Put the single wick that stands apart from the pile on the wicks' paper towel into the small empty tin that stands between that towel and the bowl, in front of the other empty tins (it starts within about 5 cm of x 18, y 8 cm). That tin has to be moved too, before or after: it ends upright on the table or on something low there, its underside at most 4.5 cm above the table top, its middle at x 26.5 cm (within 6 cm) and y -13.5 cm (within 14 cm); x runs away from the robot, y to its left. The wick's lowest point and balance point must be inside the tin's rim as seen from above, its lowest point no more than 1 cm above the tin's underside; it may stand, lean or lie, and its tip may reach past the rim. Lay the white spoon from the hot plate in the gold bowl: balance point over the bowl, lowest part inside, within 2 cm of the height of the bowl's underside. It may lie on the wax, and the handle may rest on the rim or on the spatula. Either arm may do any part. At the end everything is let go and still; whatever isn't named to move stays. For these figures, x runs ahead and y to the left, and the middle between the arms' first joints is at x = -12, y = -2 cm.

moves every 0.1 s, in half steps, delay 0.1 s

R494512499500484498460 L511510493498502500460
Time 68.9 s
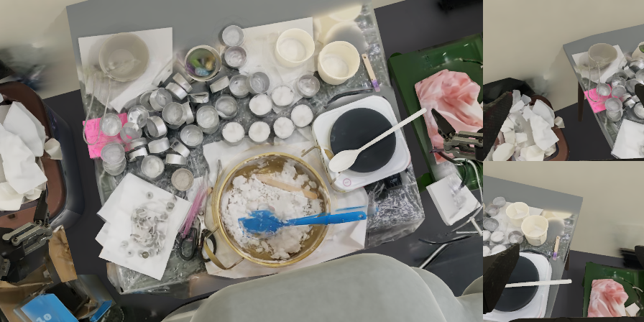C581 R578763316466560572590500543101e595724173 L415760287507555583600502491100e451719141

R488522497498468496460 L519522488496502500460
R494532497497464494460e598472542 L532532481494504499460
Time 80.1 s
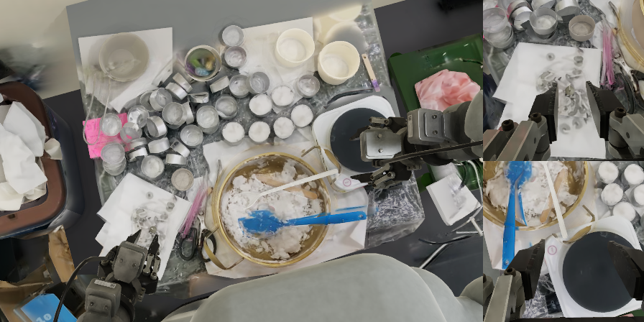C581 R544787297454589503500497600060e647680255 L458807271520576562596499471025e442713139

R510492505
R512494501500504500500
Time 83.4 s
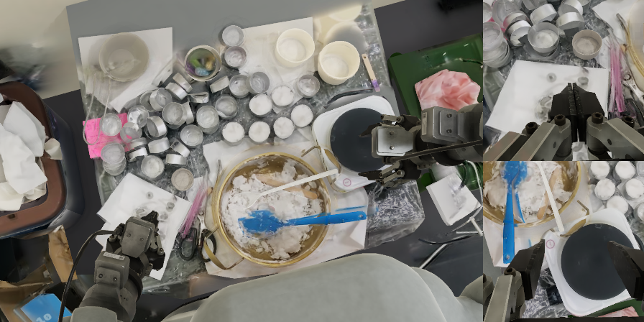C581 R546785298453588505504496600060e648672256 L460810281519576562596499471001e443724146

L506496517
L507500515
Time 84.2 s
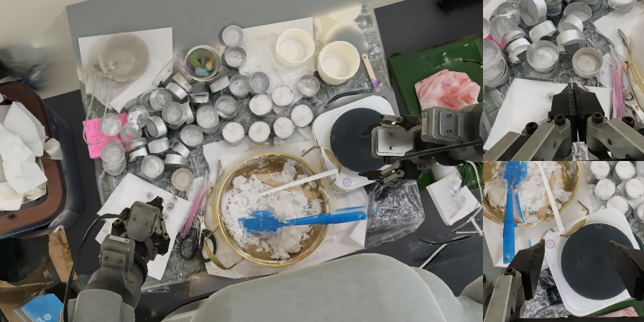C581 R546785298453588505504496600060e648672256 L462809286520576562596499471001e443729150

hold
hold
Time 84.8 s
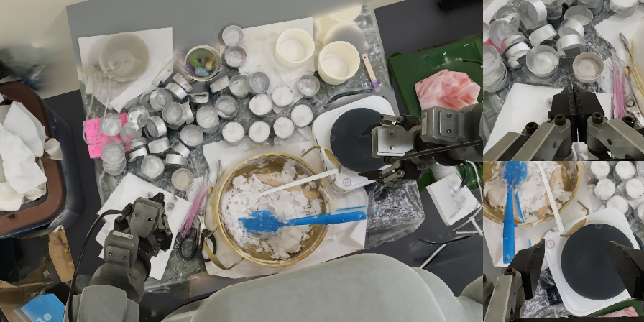C581 R546785298453588505504496600060e648672256 L464809289518576563596500472001e445731152

L539508536504498498500
L527518527
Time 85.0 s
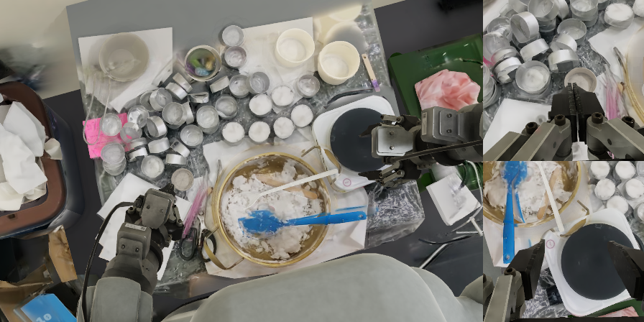C581 R546785298453588505504496600060e648672256 L468810292518574564596500473001e447734154

L522524520502498498500e494518522
L509528511e484510515
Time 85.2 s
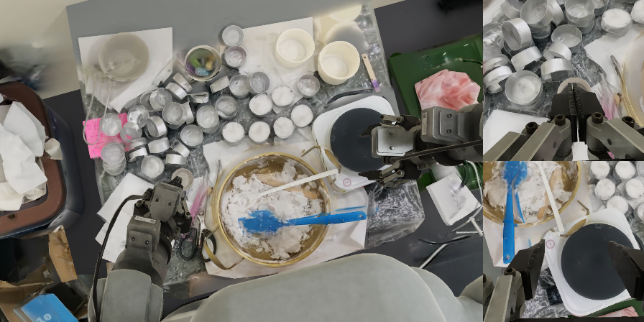C581 R546785298453588505504496600060e648672256 L470812295518574565596500474001e449736156

L506528505
L502516502
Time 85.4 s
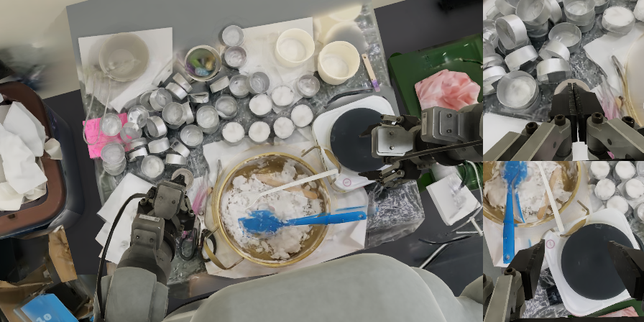C581 R546785298453588505504496600060e648672256 L471814296518574565597500474001e447737158

L500512500
L502510502e483500504
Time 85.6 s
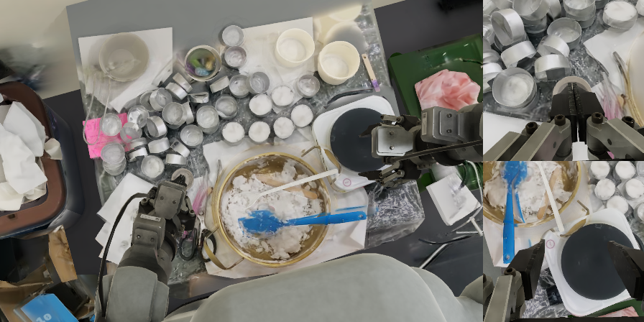C581 R546785298453588505504496600060e648672256 L471816296518574565596500474001e447738158

L500508500500500500514e483500504
L500504500500502500510
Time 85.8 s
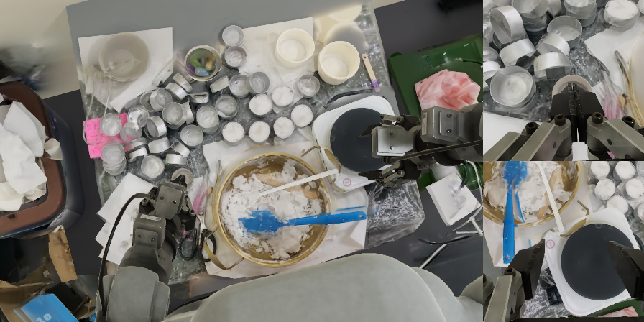C581 R546785298453588505504496600060e648672256 L471817296518574565597500474002e446738158

L502500500502500500507
hold
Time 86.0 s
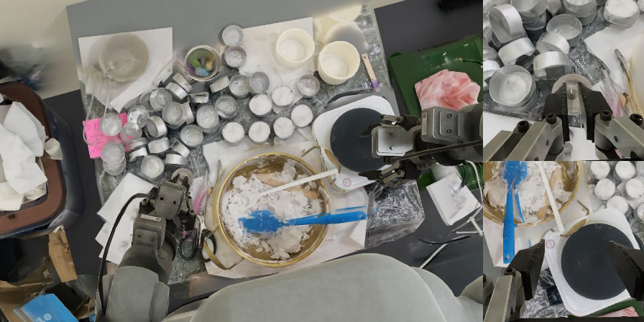C581 R546785298453588505504496600060e648672256 L471817296518574565596500474010e445738159

hold
hold
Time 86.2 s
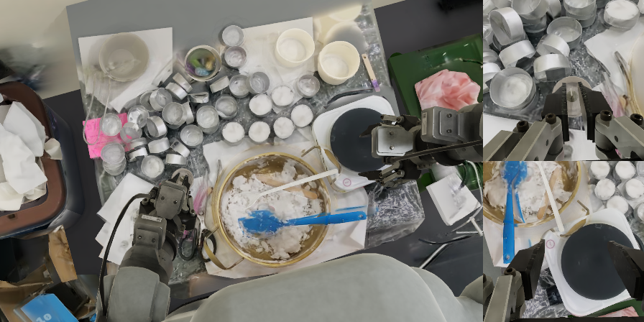C581 R546785298453588505504496600060e648672256 L471817296518573566597500474010e445738159

L500490498
L500478498
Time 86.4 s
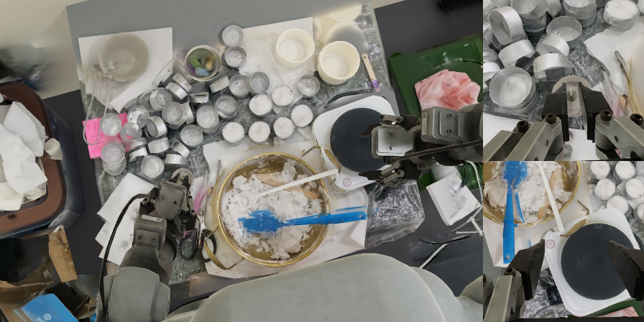C581 R546785298453588505504496600060e648672256 L472817296518573566597500474010e445738158

L500478502500500500539
L498486502500500500539
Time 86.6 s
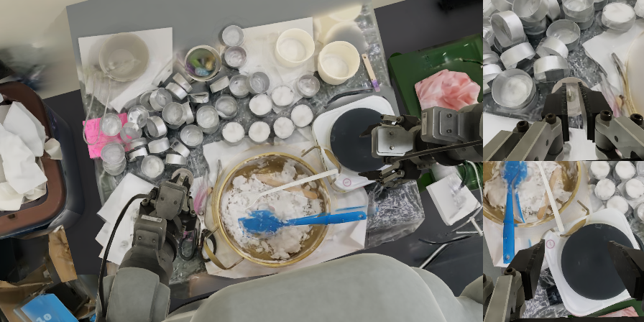C581 R546785298453588505504496600060e648672256 L472815296518574565597500474015e445737158

L498494502500500500529e484498502
L498496502500500500510e486498503
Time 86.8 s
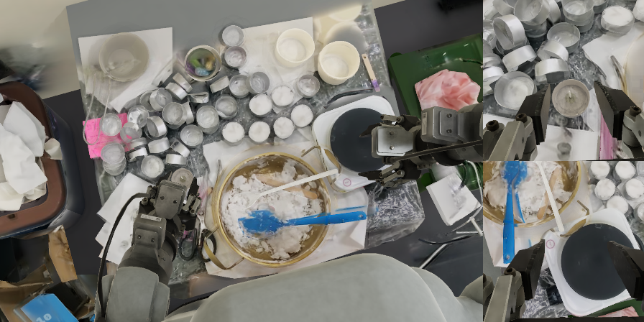C581 R546785298453588505504496600060e648672256 L472814296518574565597500474043e445737158

hold
L502496502
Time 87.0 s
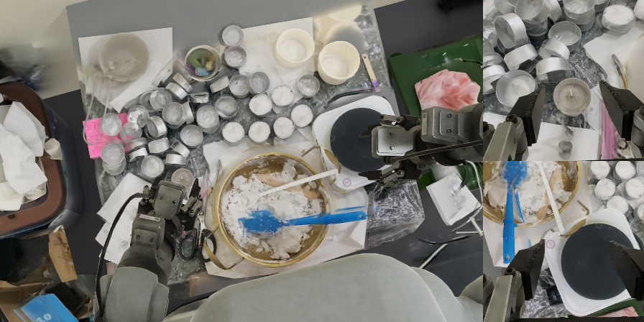C581 R546785298453588505504496600060e648672256 L471814296518574565597500474049e443737158

L502498502
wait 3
L500508502
L500518504
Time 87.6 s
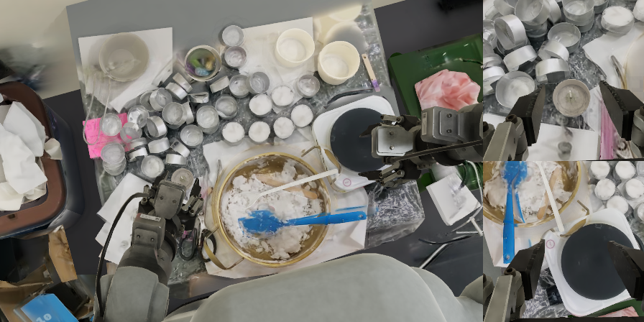C581 R546785298453588505504496600060e648672256 L471814296518574565596500474049e443737158

L500522500
L500520500
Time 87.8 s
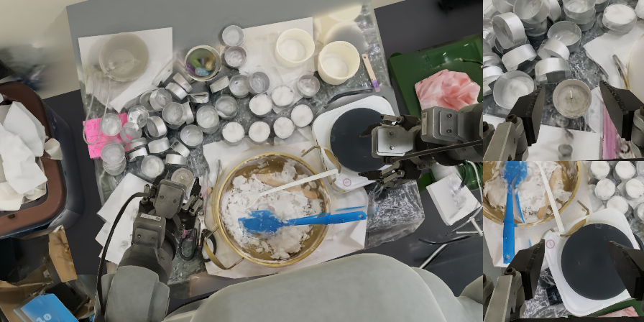C581 R546785298453588505504496600060e648672256 L471816296518573565596500474049e444738159

L500516500
L500514500e485502507
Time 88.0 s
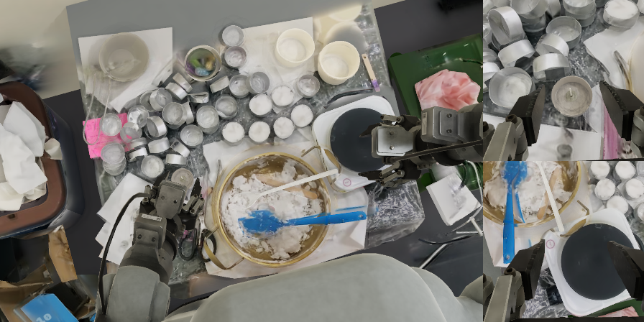C581 R546785298453588505504496600060e648672256 L471817296518574565596500474049e443738159

L500508500500500500484e485500505
L500504498500502500484
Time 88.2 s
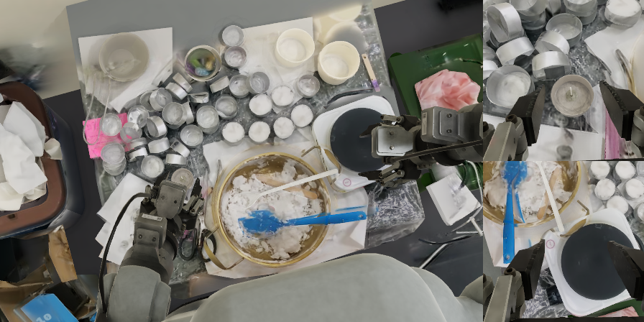C581 R546785298453588505504496600060e648672256 L471818296518574565597500474047e443738160

L500502500500500500488
L500502498500500500495
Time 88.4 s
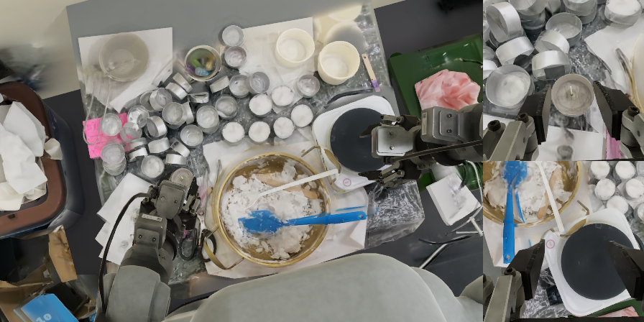C581 R546785298453588505504496600060e648672256 L471818297518573565596500474038e442738160

L500502498500500500495
L500502498500500500495
L502480498500500500505
L504458498
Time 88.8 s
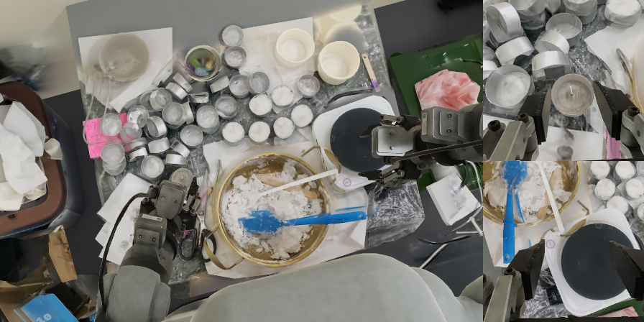C581 R546785298453588505504496600060e648672256 L472818296518573565596500474038e442738160

L526436517502508498500
L547426531502516498500
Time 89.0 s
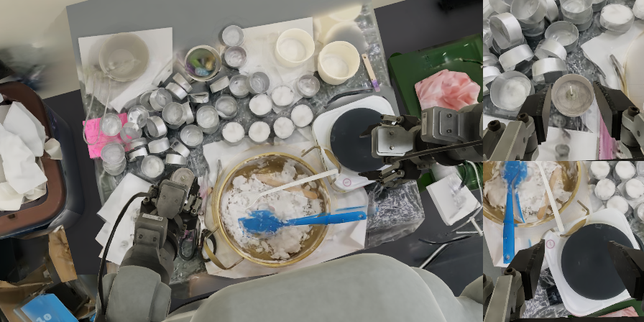C581 R546785298453588505504496600060e648672256 L473814296519574565596500473038e441738160

L560444546504518498500
L561470552504518498500
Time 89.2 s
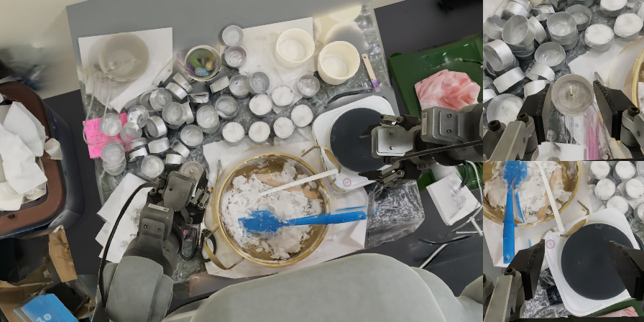C581 R546785298453588505504496600060e648672256 L478808300523574564594499467038e440740163

L560490546502518500500
L535494530502512500500
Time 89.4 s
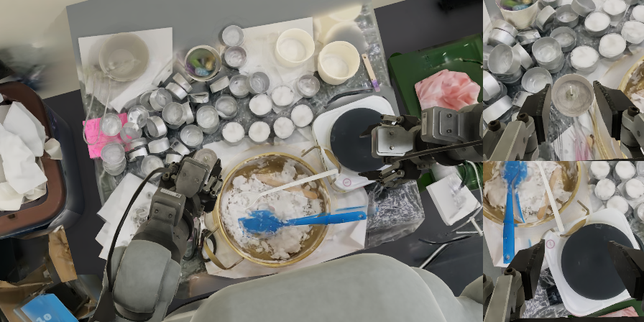C581 R546785298453588505504496600060e648672256 L484806304527573563592499461038e439743168

L532498525502510498500
L532504525500510500500
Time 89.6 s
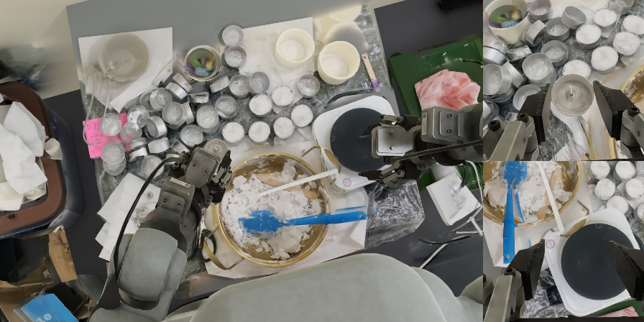C581 R546785298453588505504496600060e648672256 L488805307530572563590499457038e438746172

L532504525500510500500
L528502521500508500500e434504560
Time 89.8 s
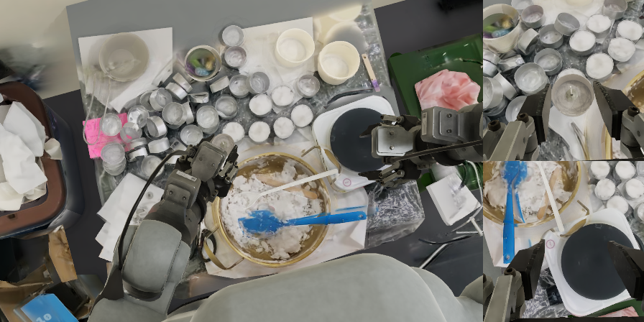C581 R546785298453588505504496600060e648672256 L491805310532572562589499454038e436747176

L517502514e392492578
L511504511499508506500e421492565
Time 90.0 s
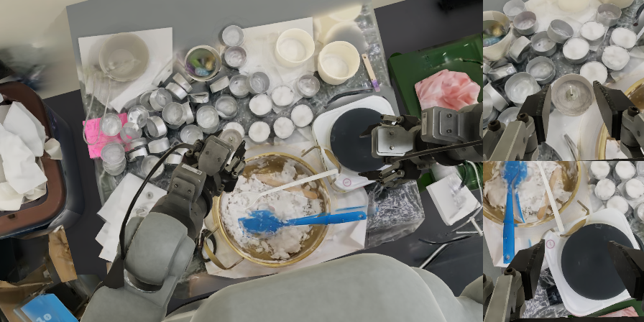C581 R546785298453588505504496600060e648672256 L493806311534571561588498453038e429747182

L517500510500508502500
L513500511e492504521
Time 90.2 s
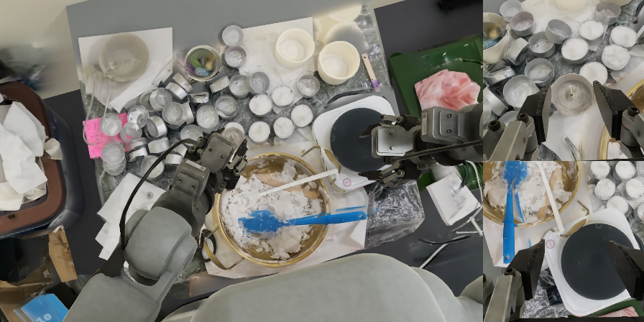C581 R546785298453588505504496600060e648672256 L495806312534572560587499451038e422746188

L509502509
L509502509500504500500
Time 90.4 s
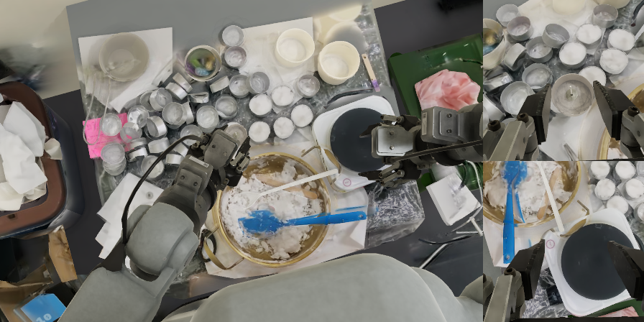C581 R546785298453588505504496600060e648672256 L496806314535572560587499450038e420747191

L509502509
L509502509
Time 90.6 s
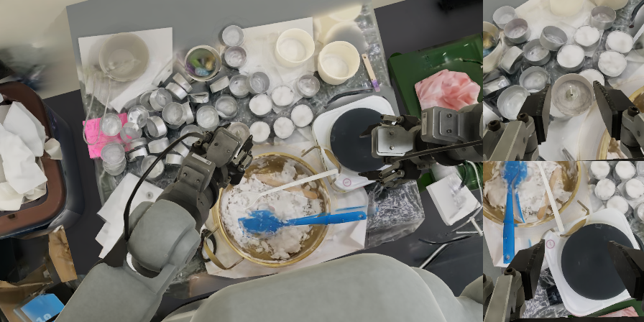C581 R546785298453588505504496600060e648672256 L497806314536572559586499449038e420747192

L510502505
L504500502
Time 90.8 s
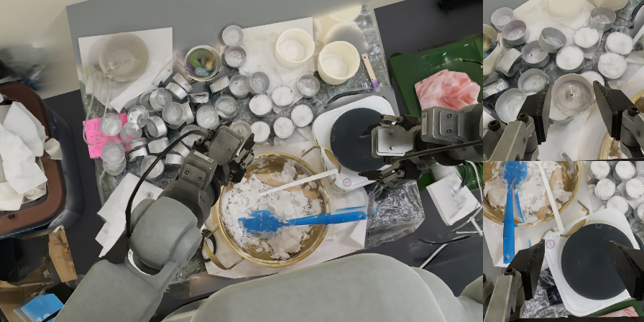C581 R546785298453588505504496600060e648672256 L498807315536572559586499449038e420747194

Le489496507
Le489496507
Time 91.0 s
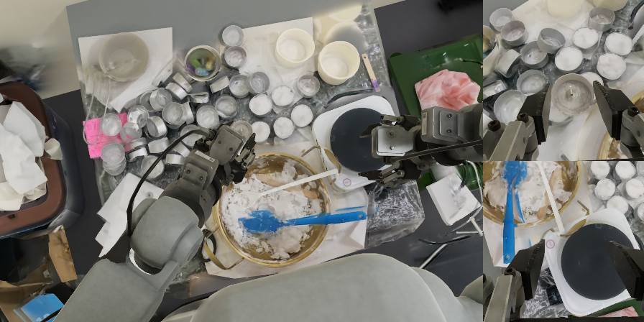C581 R546785298453588505504496600060e648672256 L498807315536572559586499449038e420747194

hold
hold
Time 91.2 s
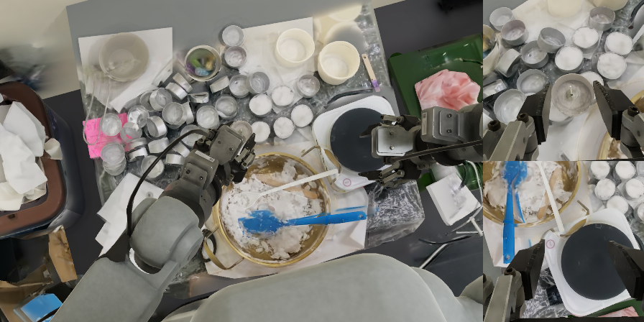C581 R546785298453588505504496600060e648672256 L498807315536572559586499449038e419747195

hold
hold
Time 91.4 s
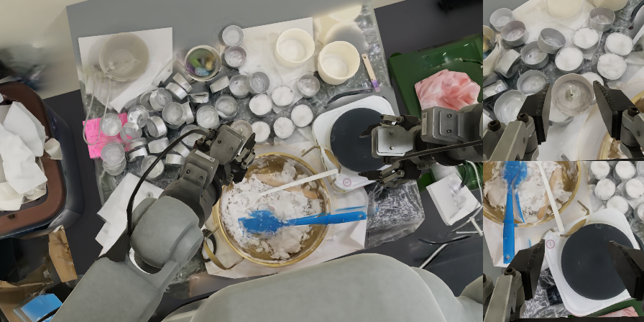C581 R546785298453588505504496600060e648672256 L498807315536572559586499449038e419747195

hold
L510502519
L522504538
L528506547
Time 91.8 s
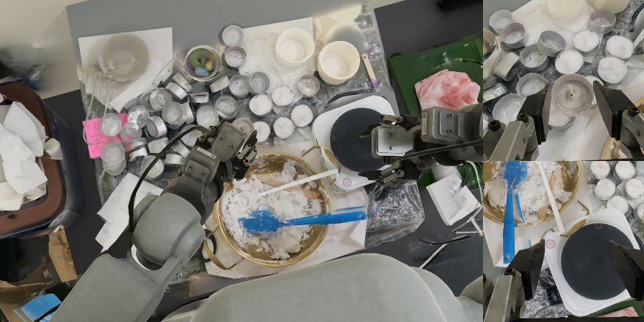C581 R546785298453588505504496600060e648672256 L499807317536572559586499449038e419748198

L526508543
L523514536
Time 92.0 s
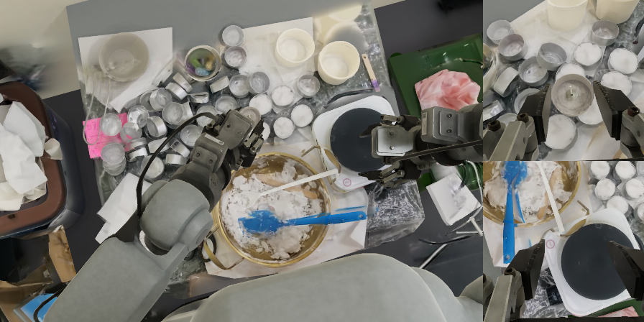C581 R546785298453588505504496600060e648672256 L502807322536572560586499449038e419749204

L519518532
L514524523
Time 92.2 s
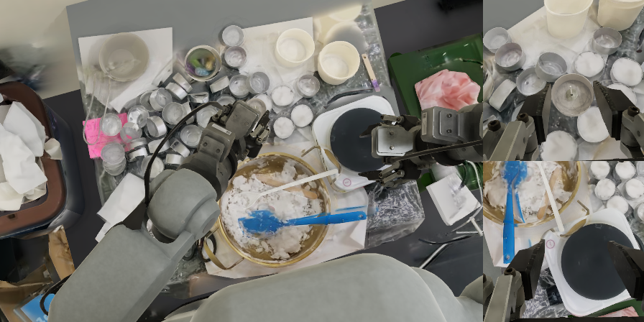C581 R546785298453588505504496600060e648672256 L504808325536572560586499449038e421750208

L512524517e495500532
L507524509e485494531
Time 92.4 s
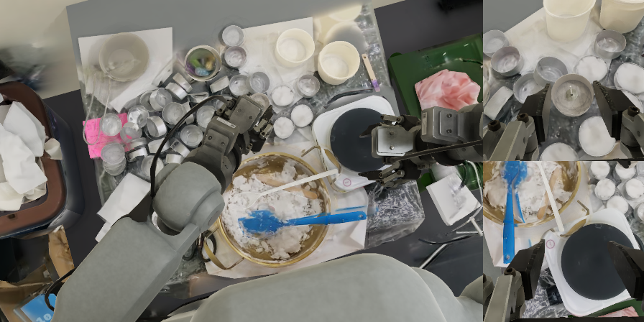C581 R546785298453588505504496600060e648672256 L506811328536572559586499449038e421751212

L501522506
L498520502
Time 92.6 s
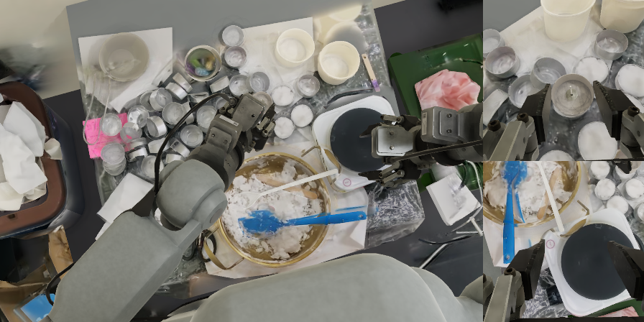C581 R546785298453588505504496600060e648672256 L507812329536572560586499449038e421751214

L500516500
L502508500500502500514e487494513
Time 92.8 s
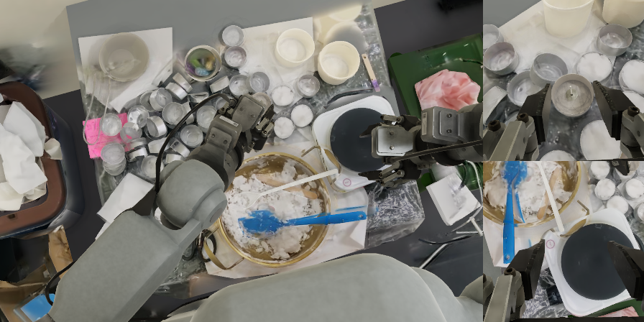C581 R546785298453588505504496600060e648672256 L506814329536572559586499449038e420750215

L502504500500502500511e487494513
L496502502502500502508
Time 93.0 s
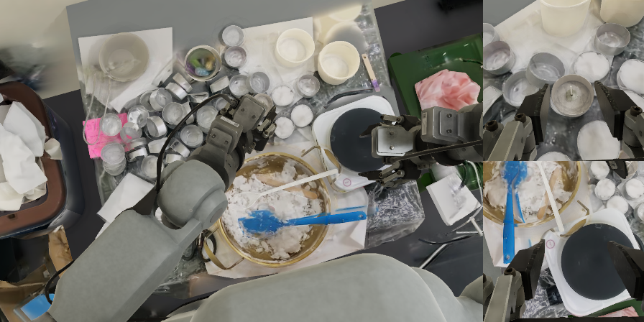C581 R546785298453588505504496600060e648672256 L507815329537572559586499448044e420750215

hold
hold
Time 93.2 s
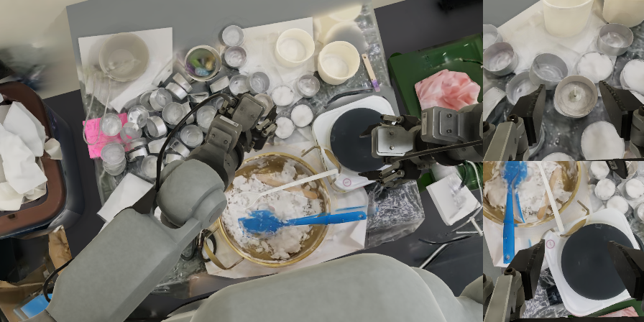C581 R546785298453588505504496600060e648672256 L506815329536572560586500448048e419750216

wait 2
L497482494
L493462489
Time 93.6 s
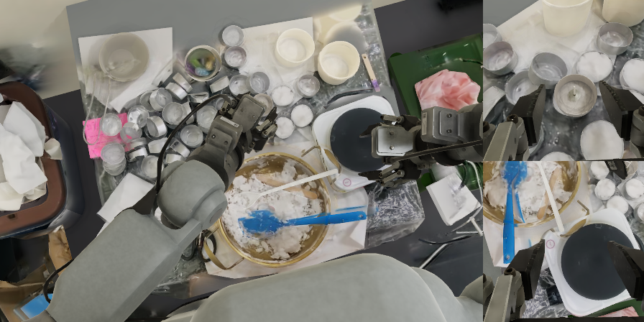C581 R546785298453588505504496600060e648672256 L506815329536572560586500448048e419750216

L484434476502500498500
L477420464506500497500e442464478
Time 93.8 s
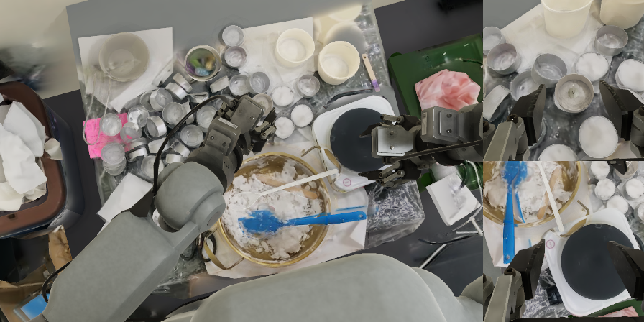C581 R546785298453588505504496600060e648672256 L505810327536572560586500448048e417748214

L474418453509500495500e430452475
L477422451509502495500
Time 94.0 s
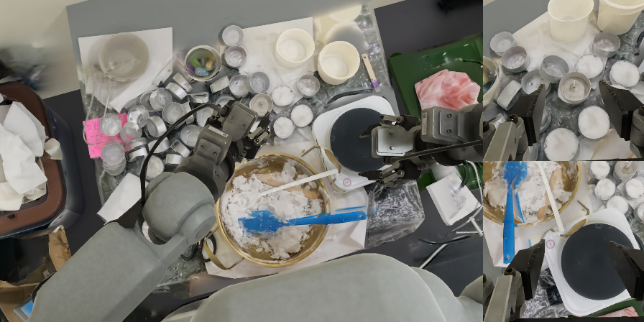C581 R546785298453588505504496600060e648672256 L502803323537570561586500449048e411745211

L489454469
L499482490
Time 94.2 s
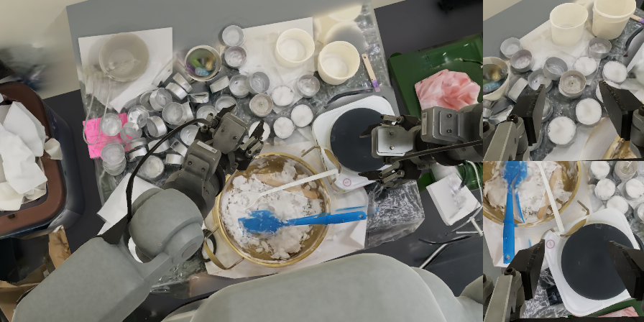C581 R546785298453588505504496600060e648672256 L500796319538568563586500448048e406741209

L502496502
hold
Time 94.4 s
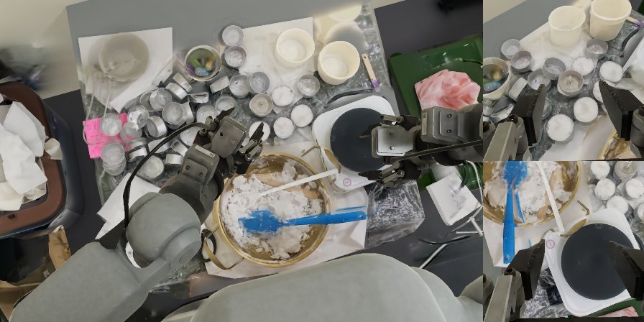C581 R546785298453588505504496600060e648672256 L500795318538568563585500448048e405740208

hold
hold
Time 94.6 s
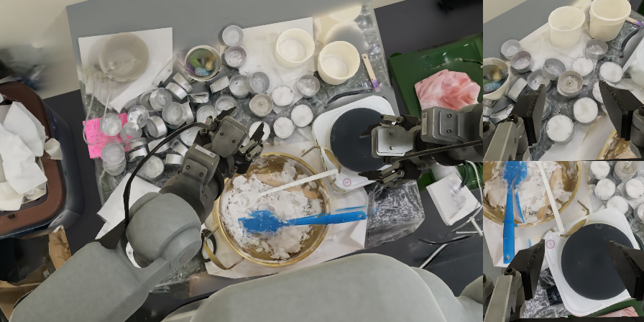C581 R546785298453588505504496600060e648672256 L500795318538568563585500448048e405740208

hold
hold
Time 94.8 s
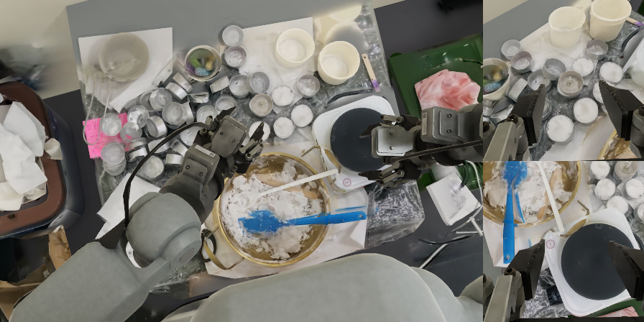C581 R546785298453588505504496600060e648672256 L500795318538568563586500448048e405740208

hold
hold
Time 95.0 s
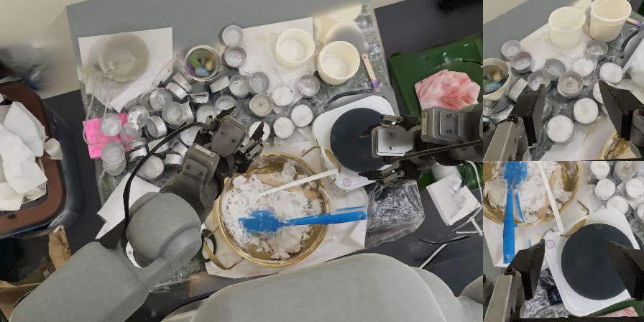C581 R546785298453588505504496600060e648672256 L500795318538568563586500448048e405740208

hold
hold
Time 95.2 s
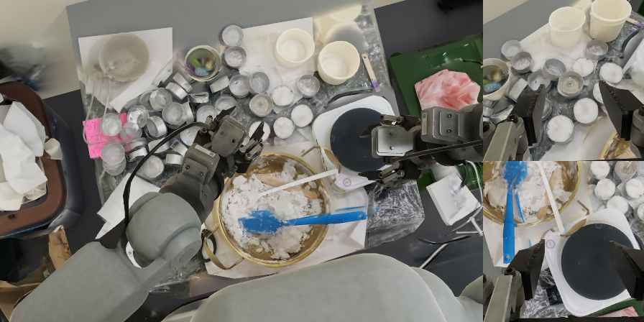C581 R546785298453588505504496600060e648672256 L500795318538568563586500448048e405740208

hold
hold
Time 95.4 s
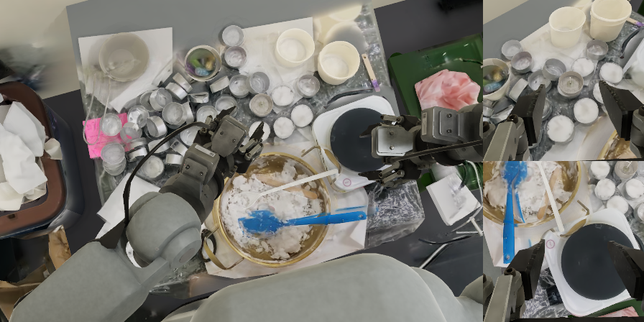C581 R546785298453588505504496600060e648672256 L500795318538568563586500448048e405740208

hold
hold
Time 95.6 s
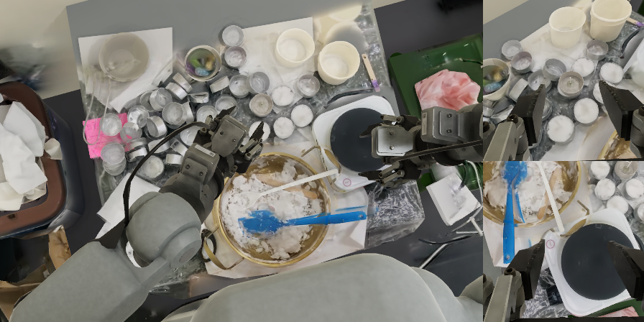C581 R546785298453588505504496600060e648672256 L500795318538568563586500448048e405740208

done
